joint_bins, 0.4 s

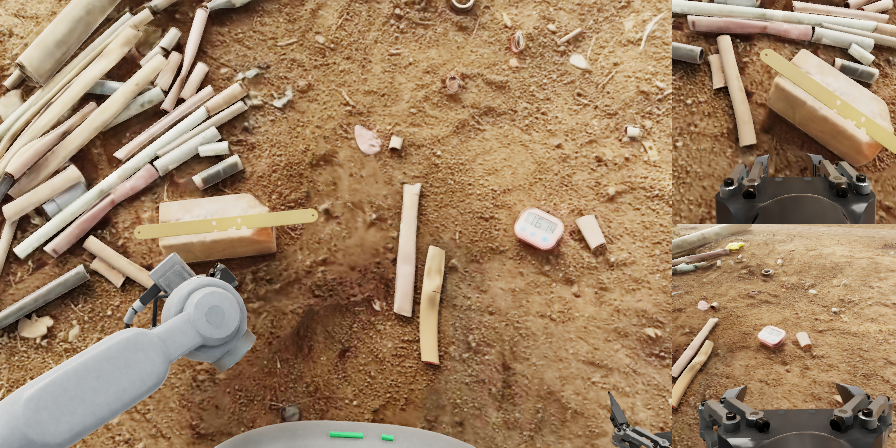R joints -108 77 57 114 9 -15 -32, 289 -354 215, 77 18 -61, 23 -97 1, 97. L joints 48 -47 22 -98 -107 -13 -66, 392 261 99, 35 20 -92, 74 -66 14, 39. Camera 125 35 1239, 32 3 -95, 11 -99 0

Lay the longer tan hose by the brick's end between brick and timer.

128 128 128 128 128 128 128 255 143 139 99 151 101 125 152 109
